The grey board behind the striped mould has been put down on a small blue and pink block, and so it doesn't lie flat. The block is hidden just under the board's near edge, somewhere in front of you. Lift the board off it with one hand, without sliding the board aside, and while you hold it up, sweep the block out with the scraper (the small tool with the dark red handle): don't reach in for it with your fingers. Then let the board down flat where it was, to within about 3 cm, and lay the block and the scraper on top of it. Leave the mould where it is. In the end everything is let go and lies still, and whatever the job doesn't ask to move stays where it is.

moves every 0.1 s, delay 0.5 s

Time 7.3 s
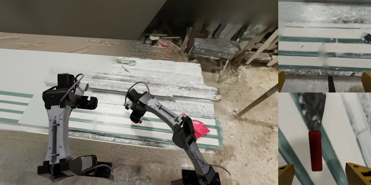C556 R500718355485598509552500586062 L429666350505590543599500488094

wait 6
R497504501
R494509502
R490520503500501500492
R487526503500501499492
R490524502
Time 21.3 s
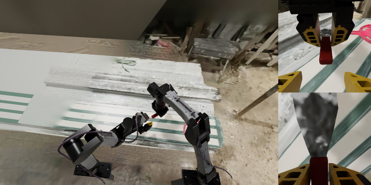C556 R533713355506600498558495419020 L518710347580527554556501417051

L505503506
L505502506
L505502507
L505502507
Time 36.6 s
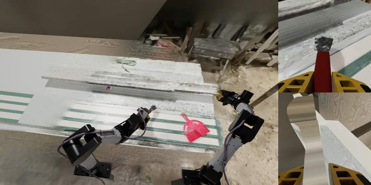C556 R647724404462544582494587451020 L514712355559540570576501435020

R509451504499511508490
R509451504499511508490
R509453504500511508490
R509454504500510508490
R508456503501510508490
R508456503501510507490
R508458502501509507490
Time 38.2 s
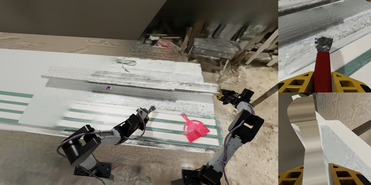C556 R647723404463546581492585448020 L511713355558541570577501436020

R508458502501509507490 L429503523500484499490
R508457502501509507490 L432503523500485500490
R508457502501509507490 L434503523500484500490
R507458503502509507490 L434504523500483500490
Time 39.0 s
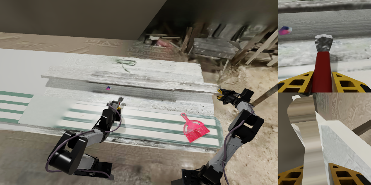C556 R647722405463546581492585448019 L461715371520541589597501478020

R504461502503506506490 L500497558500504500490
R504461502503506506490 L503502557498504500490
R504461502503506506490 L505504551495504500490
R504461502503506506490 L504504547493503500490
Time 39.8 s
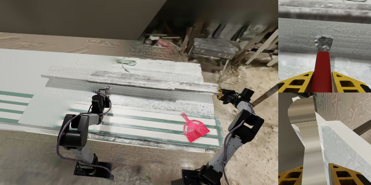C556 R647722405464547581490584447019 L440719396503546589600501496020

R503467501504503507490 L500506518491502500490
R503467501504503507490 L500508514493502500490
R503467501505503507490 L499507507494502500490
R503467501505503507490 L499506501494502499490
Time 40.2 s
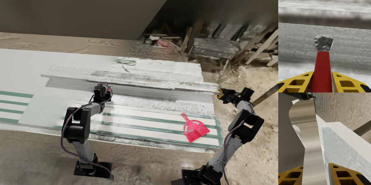C556 R647721405467548581490583446020 L441721405503560580600501496020

R503467500505503507490 L499505490491502499490
R503467500505503507490 L498503480488502499490
R502467500504503507490 L498502470488502499490
R502467500504503507490 L498502466490501499490
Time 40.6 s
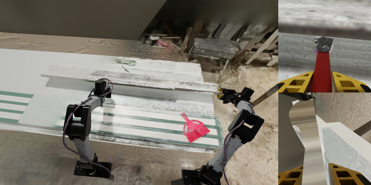C556 R647721405467549581489583445020 L441721409503567574600501495020

R503467501505503507490 L498505462494501499490
R503467501505503507490 L498507458496501499490
R502467500505503507490 L498507459497501499490
R503467500505503507490 L498506462
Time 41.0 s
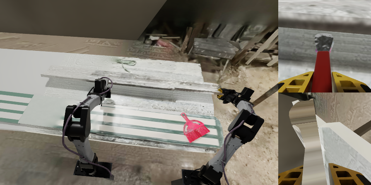C556 R647721405467549581489583445020 L441719405502573568600501495020

R503467500504503507490 L499506471
R502467500504503507490 L499506478
R503467501505503507490 L500498489500501499490
R503467501505503507490 L500490494501501499490
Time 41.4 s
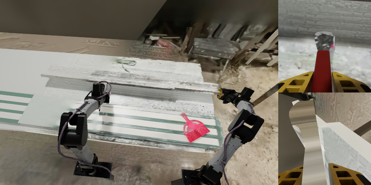C556 R647721405467549581489583445020 L440719394502577564600501495020

R503467500505503507490 L501471497506502498490
R503467500505503507490 L502453499511503498490
R502467500505503507490 L503456499516517495490
R503467500505503507490 L505470497518530494490
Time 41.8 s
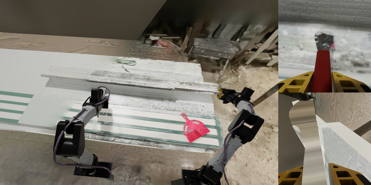C556 R647721405467549581489583445020 L439719384502577564600501495020

R502467500505503507490 L508490492517541494490
R502467500504503507490 L516503485515547495490
R502467500504503507490 L521503486513543495490
R503467501505503507490 L523500489511536495490
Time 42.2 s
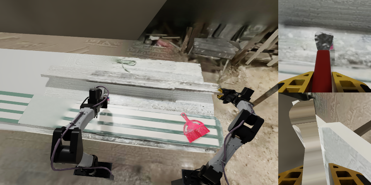C556 R647721405467549581489583445020 L439710382504572569600500494020

R503467501505503507490 L520501493507525496490
R503467500505503507490 L514503495503517497490
R503467500505503507490 L509504497502510497490
R502467500505503507490 L506505498500507497490
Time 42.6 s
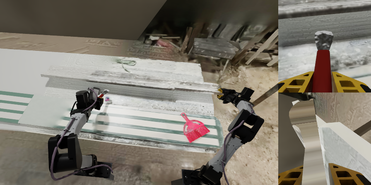C556 R647721405467549581489583445020 L436705381529558576594499465019

R502467500505503507490 L504506499499505497490
R502467500504503507490 L503506499499504498490
R503467500505503507490 L502506500499503498490
R503467501505503507490 L502506500499503498490
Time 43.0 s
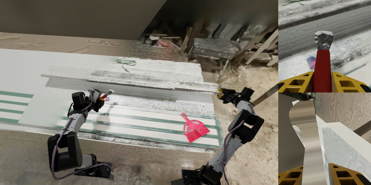C556 R647721405467549581489583445020 L440703379546552572584500446019

R502467500505503507490 L502506499499503498490
R503467500505503507490 L502506499499503498490
R502467500505503507490 L502506500499503498490
R502467500505503507490 L502506500499503498490
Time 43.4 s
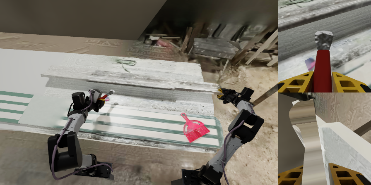C556 R647721405467549581489583445020 L441703379548551572583501444020

R503467500504503507490 L502506499499503498490
R502467500505503507490 L502506500499503498490
R503467501505503507490 L502506500499503498490
R502467500505503507490 L502506499499503498490
R503467500505503507490 L502506499499503498490
R503467500505503507490 L502506500499503498490
R502467500505503507490 L502506499499503498490
R502467500505503507490 L502506499499503498490
R503467500505503507490 L502506500499503498490
R502467500505503507490 L502506499499503498490
R502467500505503507490 L502506500499503498490
R502467500505503507490 L502506500499503498490
R502467500505503507490 L502506500499503498490
R502470500505503507490 L502506500499503498490
R502474499506502506490 L502506500499503498490
R501483497508501506490 L501505499499503498490
R501491495510501506490 L501503499
R500497494510500506490
R499502493509500506490
R499507492510500507490
R499512492510499507490
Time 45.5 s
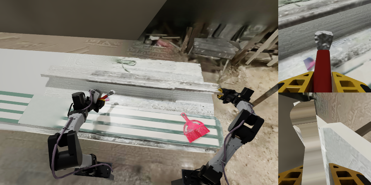C556 R647721405468548582487584447020 L442704379549551570582499443020

R499516492511498507490
R498520492512497507490
R498524493511496508490
R498529493508496509490
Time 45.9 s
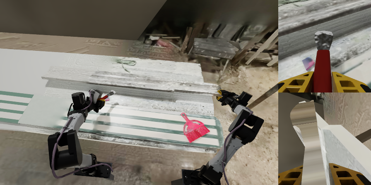C556 R647724404470539587489589456020 L442704379551551570581499442020

R497531492505496509490
R497525492502496509490
R497521493502495507490
R497517494504495505490
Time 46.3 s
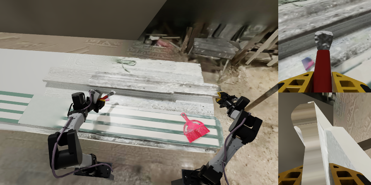C556 R647726403472526592490595470020 L442705379551551570581498442020

R497521494504494504490
R496522493503494504490
R496521493504494500490
R496521493505493496490
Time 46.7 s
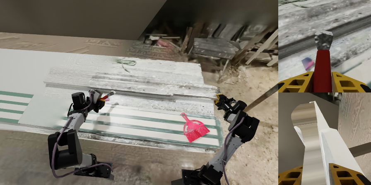C556 R647732403472520594490597476020 L442705379551550570581498442020

R496520493505493495490
R496520493504492494490
R496519493504492494490
R496518494504492494490
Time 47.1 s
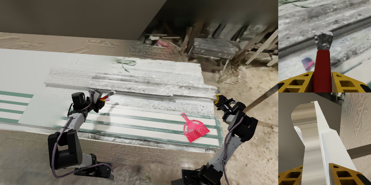C556 R647733403472516595490598480020 L442705379551550570581498442020

R496518494504492494490
R496518494503492494490
R496518494503492494490
R496518494504492494490
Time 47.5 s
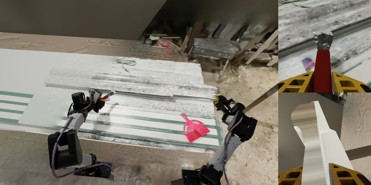C556 R647734403472515595491598482020 L442705379551550570581498442020

R496518493504492494490
R496518493503492495490
R496518494503492495490
R496518494503492494490
R496519493504492494490
R496520493504492494490
R495525492505492494490
R494528491505492494490
R492532490503492496490
R490535488501491497490
R487539487500490499490
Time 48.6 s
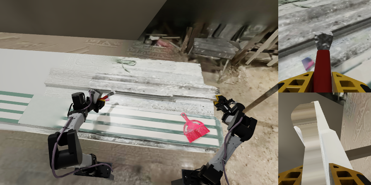C556 R647734403472514595491598483020 L442705379551550570581498442020

R485543486499490499490
R484545485497489500490
R482546484496489501490
R481548484496488502490
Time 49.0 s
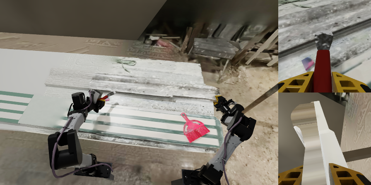C556 R647735403473512595492599486020 L442705379551550570581498442020

R480551483496488502490
R478553482495488503490
R478554482495487503490
R477556481494487503490
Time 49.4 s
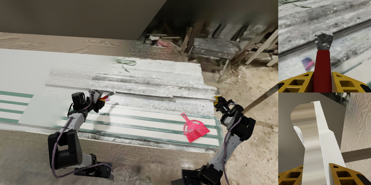C556 R647736403473511596493599487020 L442705379551550570581498442020

R476558481494487504490
R476558481494487504490
R476557481494487504490
R476557481494487504490
R476557481494487504490
R476557481494487504490
R476557481494487504490
R476557481494487504490
R476557481494487504490
R489553489496494502514
R502550497497500501509
R502544497497500500528 L504501505500502499490
R500543496497500494519 L508502509501505499490
R498540494497500490530 L519505520501512498490
R495540492496500489520 L529502531504518497490
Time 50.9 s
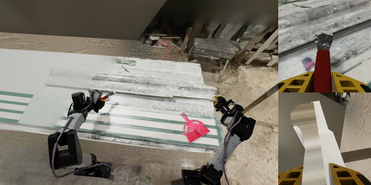C556 R647736403473511596493599486021 L442705379551550570581498442020

R494542492496499488529 L538497541507523496490
R493544491496499488519 L544496543508527495490
R492548491496499488509 L546496542508528495490
R491553491495498488500 L546497541508529495490
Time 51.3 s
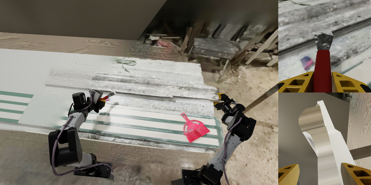C556 R649732404471508595482598487055 L442708380553552568580496440020

R491554491495498488500 L547497539509529494490
R491553490496498488500 L547497539510530494490
R490553490496498488500 L545497535510532493490
R490553490496498488500 L542497533512534492490
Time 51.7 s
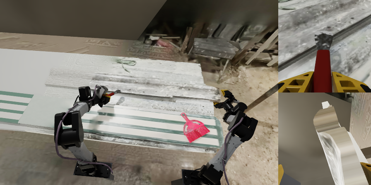C556 R650728404472507596482598488090 L451713393567549556567494426020

R490553490496498488500 L534498527514526493490
R490553490496498488500 L528498522516516494490
R490553490496498487500 L522501514512509496490
R490553490496498487500 L519503512507506496490
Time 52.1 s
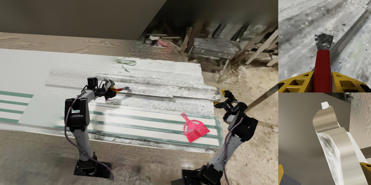C556 R650728404472508596481597487090 L463718406582544535544490411020

R491552490496498488500 L516510510504504497490
R491552491496498488500 L513515508502504497490
R490553490496498488500 L512517506500503498490
R491552490496498488500 L512515506501503498490
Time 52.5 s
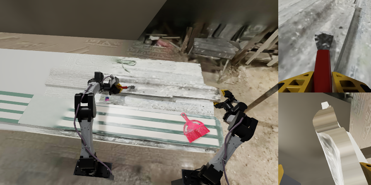C556 R650728404472508596481597487090 L471723415590539519524494403020

R491552490496498488500 L511514504
R490553490496498488500 L510514503
R490552491496498488500 L509513502
R490552491496498488500 L509512502
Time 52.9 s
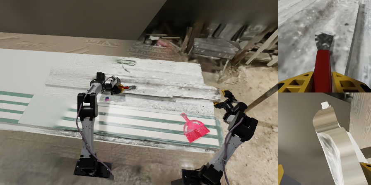C556 R650728404472508596481597487090 L472728418591537519521497402020

R491552490496498488500 L509512501498500502490
R491552490496498488500 L508512501498500503490
R490552491496498488500 L508512501498500503490
R490553491496498488500 L508512501498500503490
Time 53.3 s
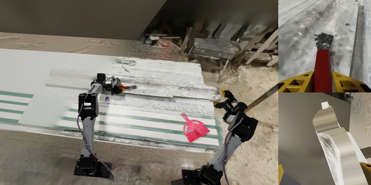C556 R650728404472508596481597487090 L473729419593533518519499402020

R491552490496498488500 L508512501498500503490
R491553490496498488500 L508512501498500503490
R491552490496498488500 L508512501498500503490
R490552491496498488500 L508512501498500503490
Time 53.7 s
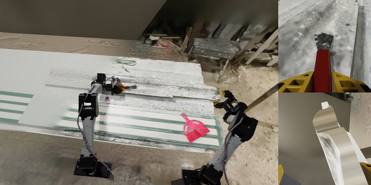C556 R650728404472508596481597487090 L473729420593533518519499402020

R490552491496498488500 L508512501498500503490
R491554488496498488500 L506512500498500503514
R492556485496498488500 L503512500498500503511
R494561477496498488500 L502508499498500502521
R497565469496498488500 L502504496497501501512
R500566455495498489500 L500498495497501500509
R500566445494497490500 L498490496
R495558443493495491500 L492473495498500501506
R490551445493494491500 L486455495498499502505
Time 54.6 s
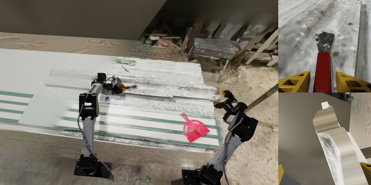C556 R650728404473507596482598488090 L474730421592534519520500402033

R483533457489493492500 L480454494492489511505
R479519467484492494500 L477453494488480519500
R478504476484491491500 L470458489482469525500
R480495482488490487500 L466464485478461527500
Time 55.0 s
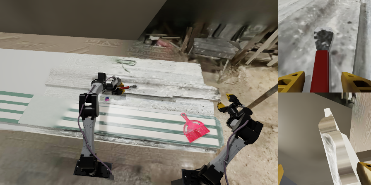C556 R657727394477506597484598490090 L473730420591537517520495402045

R483501485489490487500 L459475480478453526500
R489507490489491488500 L457483476479449526500
R494519494492492488500 L451483470483444524500
R498527497494492487500 L445478468489442523500
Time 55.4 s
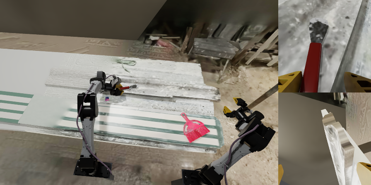C556 R660718382478516596477595479090 L470727415583553518531483407051

R498544499495492489500 L444479468496444520505
R498555500495492490500 L446483471501447518505
R498560501495492491500 L461492480502463511500
R497560501495492492500 L476499488502477506500
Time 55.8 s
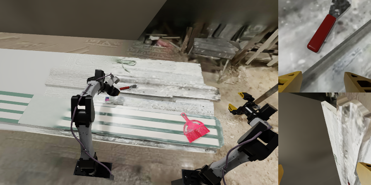C556 R656699377474527593476591467090 L459724408552580531571479433051

R497558501496492493500 L487495495503488502500
R497559501496492493500 L493489496503493501500
R497559501496492493500 L496486497504496500500
R497559501496492493500 L498486497504497499500
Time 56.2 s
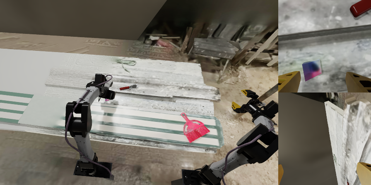C556 R656693377475529592480592466090 L445723398514590540597495477055

R496559502496492493500 L499486496504498499500
R496559502496492493500 L499485496503498499500
R496558502495492494500 L499484497503499499500
R496558502495493494500 L499484497504499498500
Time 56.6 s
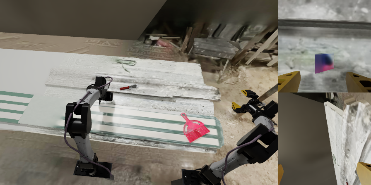C556 R656693377476529592481592466090 L441726396504591541599500490055

R497558502495493494500 L499484497504499498500
R497557502496493494500 L499484497503499498500
R497557502496493494500 L499484497503499498500
R497557502496493495500 L499483498504499498500
